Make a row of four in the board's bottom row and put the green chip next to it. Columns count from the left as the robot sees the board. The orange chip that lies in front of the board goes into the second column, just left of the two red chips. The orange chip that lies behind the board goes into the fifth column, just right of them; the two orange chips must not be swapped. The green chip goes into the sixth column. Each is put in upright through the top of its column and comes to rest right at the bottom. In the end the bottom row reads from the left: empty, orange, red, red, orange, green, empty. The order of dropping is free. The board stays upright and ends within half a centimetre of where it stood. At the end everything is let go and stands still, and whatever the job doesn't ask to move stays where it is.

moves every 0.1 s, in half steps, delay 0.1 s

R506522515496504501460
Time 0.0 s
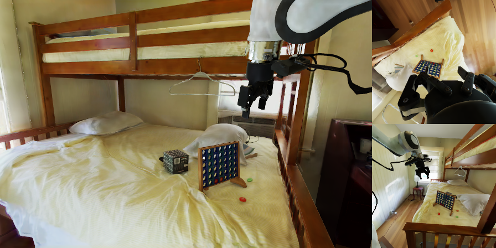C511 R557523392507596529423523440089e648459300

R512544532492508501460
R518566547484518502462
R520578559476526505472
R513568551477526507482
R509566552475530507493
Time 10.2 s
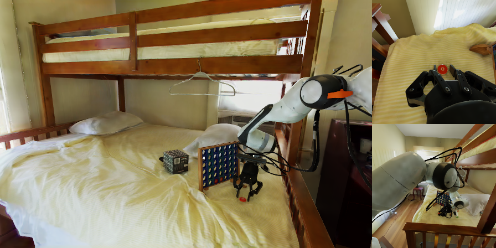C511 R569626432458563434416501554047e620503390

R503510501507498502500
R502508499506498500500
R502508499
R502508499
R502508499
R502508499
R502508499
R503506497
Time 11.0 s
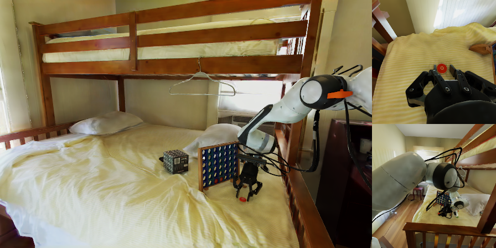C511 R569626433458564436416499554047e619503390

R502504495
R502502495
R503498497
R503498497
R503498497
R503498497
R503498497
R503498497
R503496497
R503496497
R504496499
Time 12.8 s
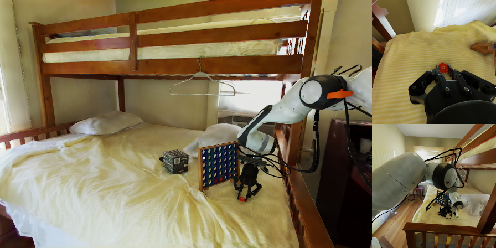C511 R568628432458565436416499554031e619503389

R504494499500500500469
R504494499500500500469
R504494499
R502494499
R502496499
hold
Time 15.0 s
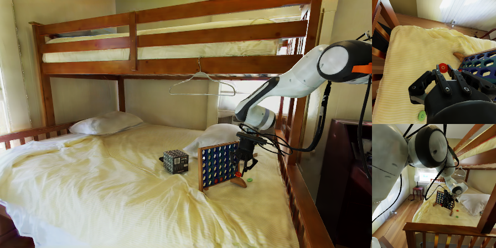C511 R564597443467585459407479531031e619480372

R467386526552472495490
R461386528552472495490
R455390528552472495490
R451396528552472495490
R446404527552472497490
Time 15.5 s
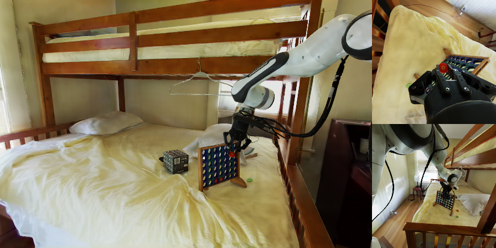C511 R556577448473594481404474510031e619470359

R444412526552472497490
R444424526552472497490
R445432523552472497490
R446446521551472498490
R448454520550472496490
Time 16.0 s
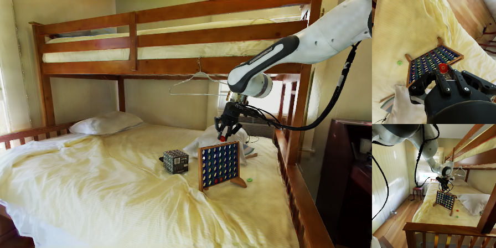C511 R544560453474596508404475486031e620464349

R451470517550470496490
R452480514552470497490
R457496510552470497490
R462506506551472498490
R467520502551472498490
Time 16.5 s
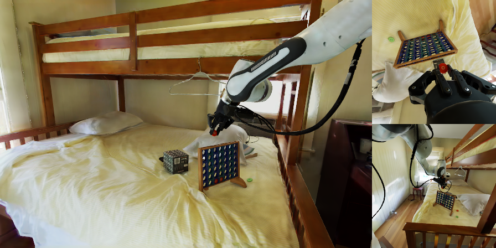C511 R535556457471590534408485463031e620463345

R472526500546474497490
R480524499534480500490
R482524498522488500490
R484520504513492501490
R481520507511496502490
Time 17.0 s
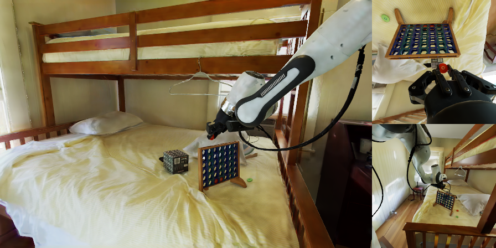C511 R533560456467581549414497448031e620463344

R479520508510496503490
R479524508507496502490
R479526508505496502490
R479522508505498502490
R479516508
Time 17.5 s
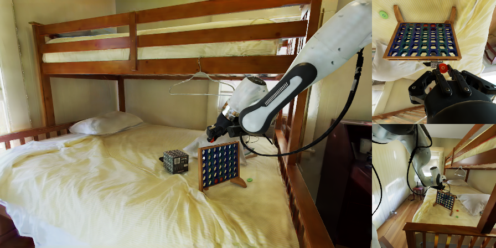C511 R533563455466578552416499446031e619463345

R479510508
R479506508
R480504510
R482504509
R482504509
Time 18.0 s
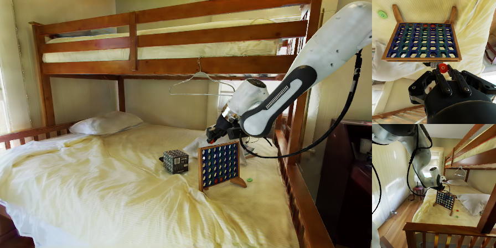C511 R533564455466578552416499446031e618463346

R482504509
R482504509
R480504510
R483504511
R485504510
R485502510
R485502510
R485502512
R485502512
R485502512
R485502512
R485502512
R485502512
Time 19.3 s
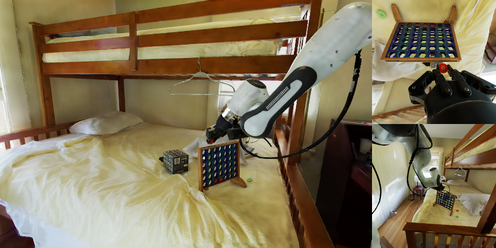C511 R532565455465578553416499446031e617464346

R489502511
R492500507
R495500504
R497498503
hold
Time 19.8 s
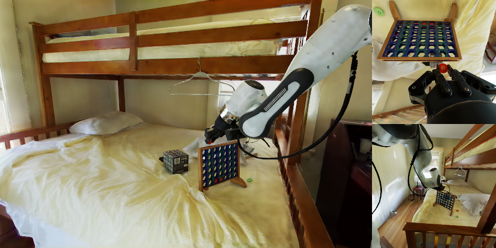C511 R531565456465577553416499446031e616464347

hold
R499504503
R499510503
R499512503
R498512501
R498510501
R498506501
R498504501
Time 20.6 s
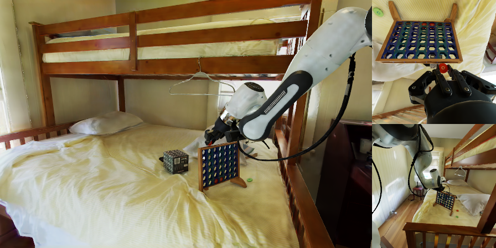C511 R531567456465577553416499446031e615465348

hold
hold
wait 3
R500506500
R502512499
R502510499
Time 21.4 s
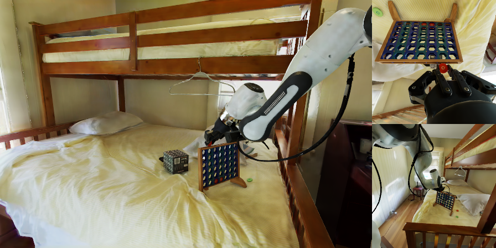C511 R531568456465577553416499446031e615465348

R501508497
R499504498
hold
hold
hold
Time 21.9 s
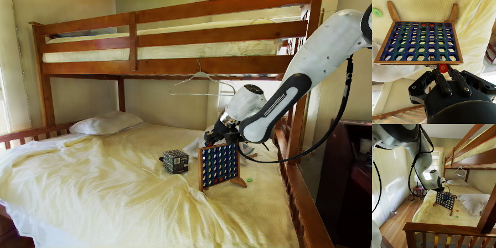C511 R530569456465577553416499446031e614466349

hold
R502500499502500499516
R502500499502500499516
R502500499500500500516
R499500498500500500509
hold
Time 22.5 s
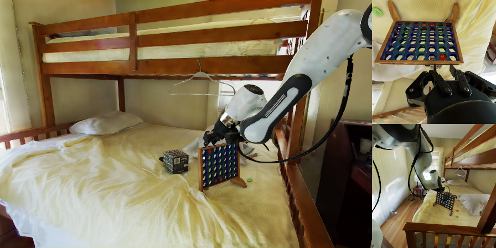C511 R531569456465577554416499446047e614466348

hold
hold
hold
hold
hold
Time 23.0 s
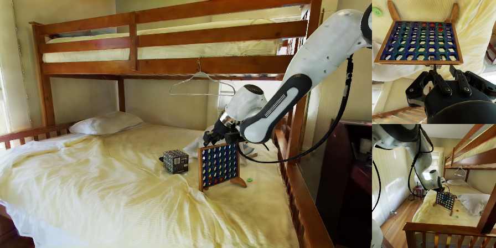C511 R530569456465577554416499446047e614466348

hold
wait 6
R519482504496506500500
R536464510492510501500
R561452515481522501500
R584444517472530500500
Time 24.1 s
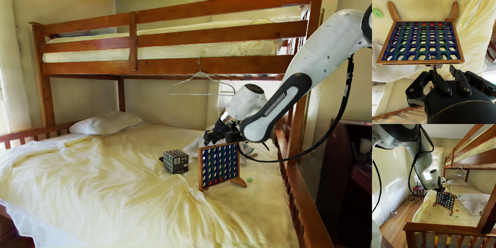C511 R532568458466577553414497449047e615465348

R595446513467536498500
R596454506463536499500
R597468501463536499500
R596482499461534500500
R571490494470524501500
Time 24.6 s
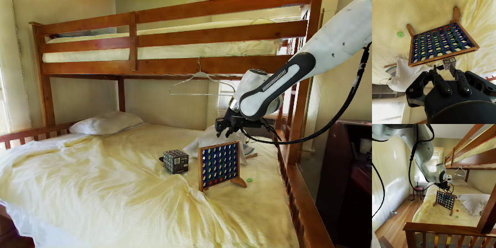C511 R551560464478587544404488476047e622462345

R569498497470524501500
R572504498468526501500
R561502498473522502500
R567506502472526504500
R570514503470530505500
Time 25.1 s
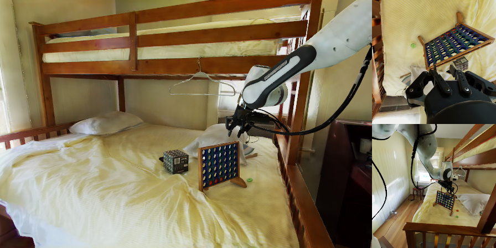C511 R564561466484592535401486493047e625462345

R558516501472526504500
R559526507470526505500
R558536512467528504500
R547534510470526505500
R547542516470528505500
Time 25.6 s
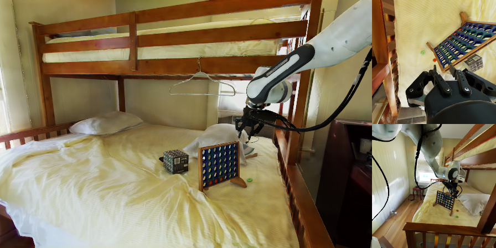C511 R578564468488596524402485513047e626463348

R547550516468530506500
R537544512471526507500
R536552516471526507500
R534558517469530508500
R525550514471526507500
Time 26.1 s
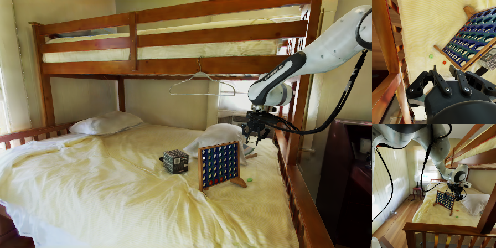C511 R590574472491599510407488535047e625467357

R522558517469528508500
R519566521467530508500
R511556517471526509500
R508564521471528509500
R505570519468532510500
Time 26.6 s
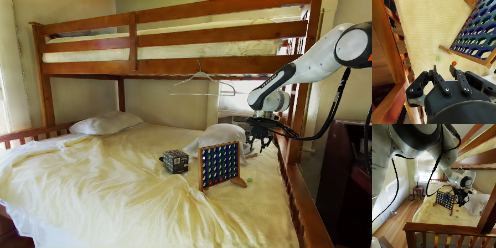C511 R597585475491600499414493551047e623474367

R498558516471526509500
R495566519469528510500
R489572521468532510500
R486556518472526511500
R483564522470530511500
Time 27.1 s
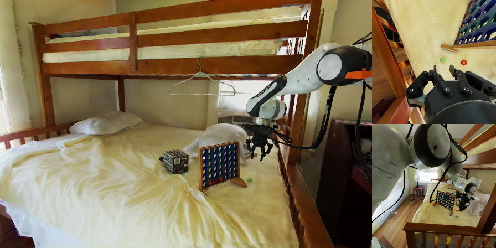C511 R600598478488598485425501567047e622485378

R478568521468532510500
R474550516474526510500
R470550518475524512500
R467546515477522513500
R465542514477522513500
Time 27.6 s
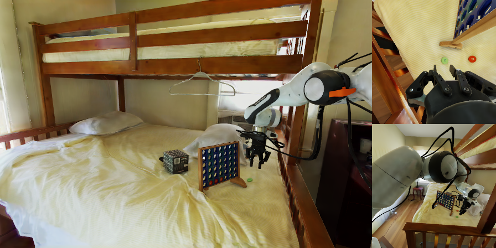C511 R600610481484596475438510578047e622499388

R466538513479518512500
R469524510483514513500
R471518507488510513500
R469510503490508512500
R470506499491506514500
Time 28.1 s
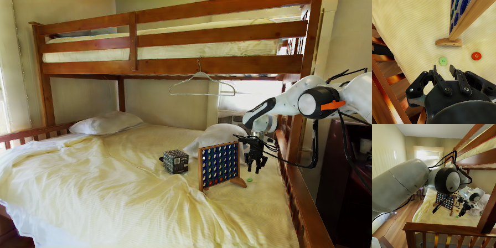C511 R599619484482594470446516582047e622510393

R469506497491504514500
R471506496491504514500
R473508496490504512500
R474506495492506512500
R474500495492504514500
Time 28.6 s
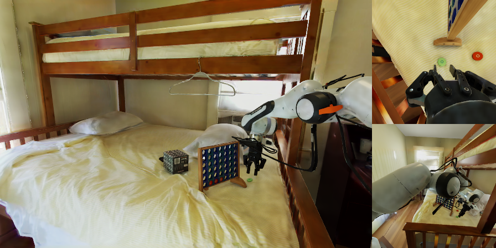C511 R598622484481593469447517583047e622513394

R476494494492504514500
R476490494492504514500
R476488494492504514500
R476486494492502514500
R477488492492502514500
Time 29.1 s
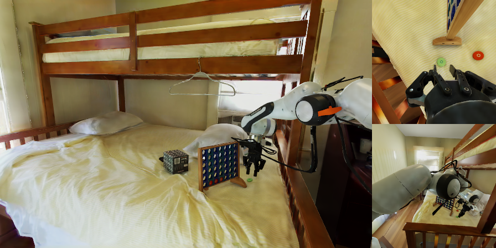C511 R598623484481593469447517583047e622515395

R477488492492502514500
R477488492492502514500
R477488492492502514500
R477488492492502514500
R479488491492502514500
R479488491492502514500
R484490493495502510500
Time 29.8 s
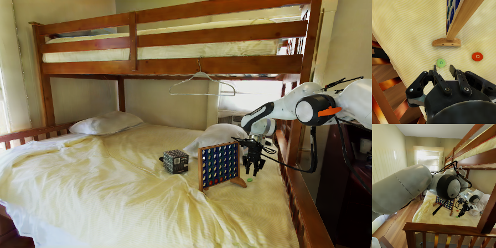C511 R597622484480592468447517583047e622515395

R485492495495502510500
R484494493497502510500
R484494493497500508500
R487494494497500508500
R487494494497500508500
R487494494497500508500
R487494494497500508500
R487494494497500508500
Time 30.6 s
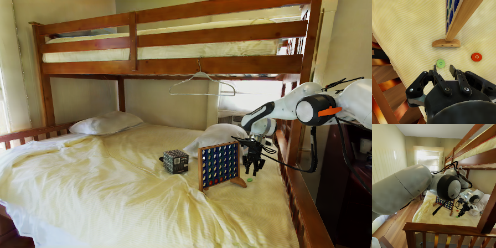C511 R596622484479592467447517583047e623515395

R490494495497500508500
R495494498498500505500
hold
hold
hold
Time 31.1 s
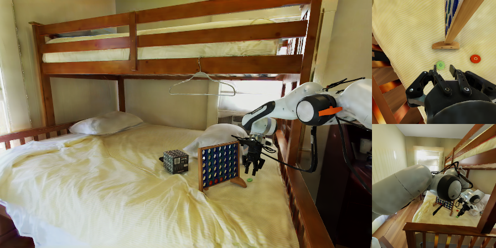C511 R595621484476591466448517584047e623515395

hold
hold
hold
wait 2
R499506496
R495510493
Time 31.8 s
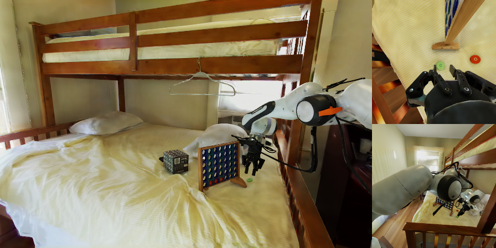C511 R595621483476591466447517583047e623516395

R495514491
R495516491498500501500
R496518491
R496516491
R497518493
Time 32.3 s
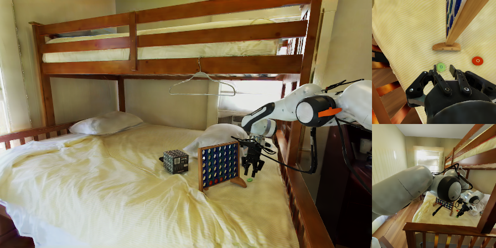C511 R594624482475590465447518583047e623516396

R497518493500502500500
R500514494
R501516497
R504516499
R504516500
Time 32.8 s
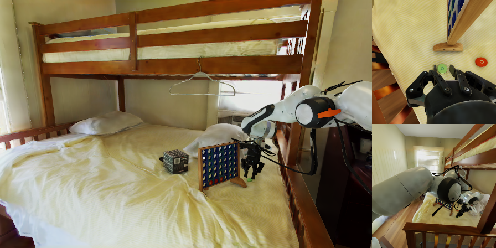C511 R594626481475590463447519583047e623518396

R504516500
R503516503
R503514503
R502514506
R500512506
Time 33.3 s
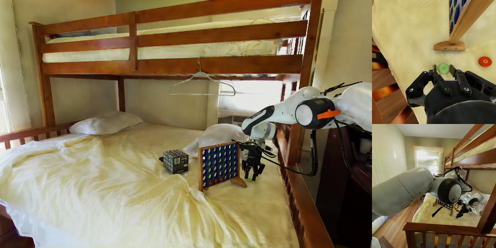C511 R594628480475589463447519582047e623518396

R500510506
R501508508
R499508509
R499506509
R499506509
R499506509
R501506508
R501506508
R501506508
R503506507
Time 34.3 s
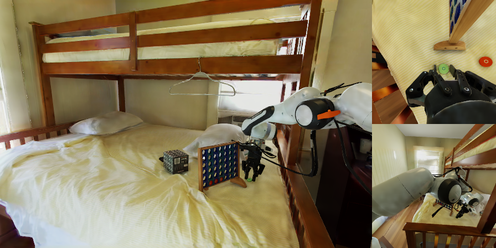C511 R594628480474589463447519583047e623519396

R502506506
R502506506
R502506506
R502506506
R502506506
R504506505
R506506504
R507506502
R508506499
R508506493
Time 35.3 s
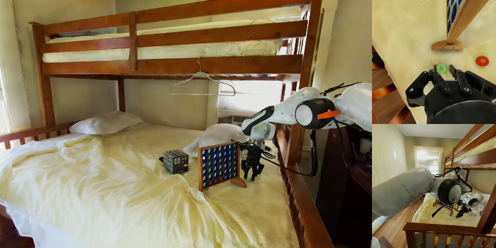C511 R594628482474590465447517583047e623519396

R508506493497500499460
R508506493497500499460
R509506490497500499460
R508504488497498497467
R510504488497498497470
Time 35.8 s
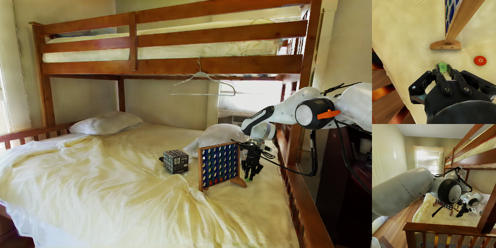C511 R593628483473590466448516584030e623519396

R510504488497498497470
R510504488497498497470
R510504488
R510504488
R510504488
R510504488
R510504488
R510504488
R510504488
R510504488
R510504488
R510504488
R510504488
R510504488
R510504488
R510504488
R510478492
R512452498499496498490
R515412505509484496490
R515376511518474495490
R514360508526464494490
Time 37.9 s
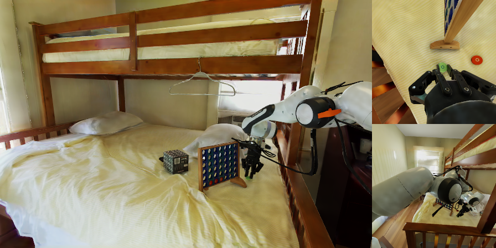C511 R594624485474591468445513582030e623516395

R508360499529460493490
R505372490531458492490
R504382483533458492490
R503388480533458492490
R504388477533458492490
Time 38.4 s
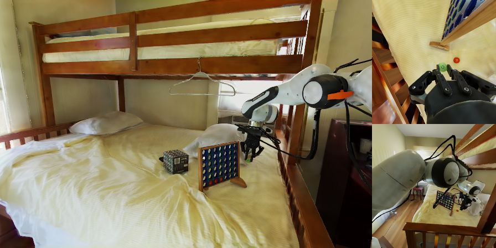C511 R593600491481597485425496567030e622498387

R501388474533458492490
R498390473533458492490
R493392471533458492490
R489396470533458492490
R483402466533458492490
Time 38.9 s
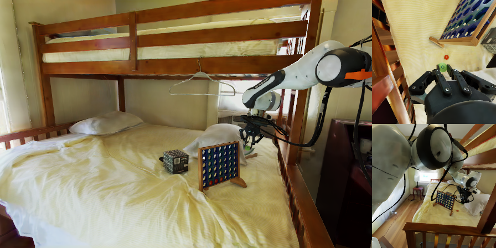C511 R591581492485599504411485543030e622482376

R478408466534456493490
R473414463536456493490
R470418462536456493490
R467426459536458493490
R464432456534458493490
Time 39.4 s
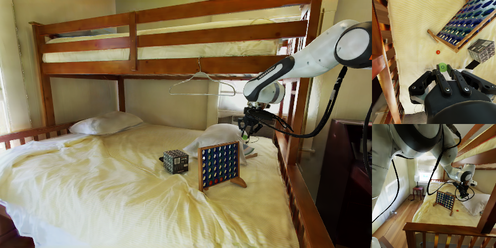C511 R585567491484596521404480518030e624473365

R461440455534458493490
R461446453536458493490
R458456452535458491490
R457462450535458491490
R455472451536458493490
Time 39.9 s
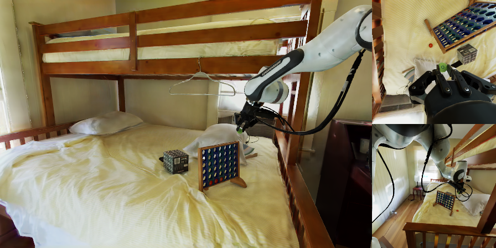C511 R576558487478590538402481488030e625466356

R455476451536458493490
R455486451536458495490
R458492452535458495490
R463504454533462496490
R469510458528466496490
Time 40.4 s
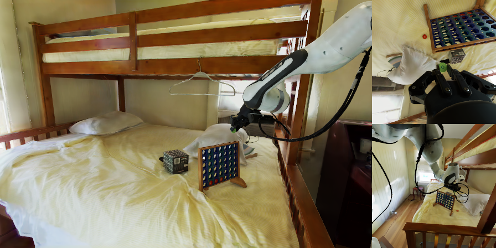C511 R566557481469580552409490460030e625464350

R476510464524472495490
R482506475518478495490
R487506483511486496490
R492508490506492498490
R492510495504494499490
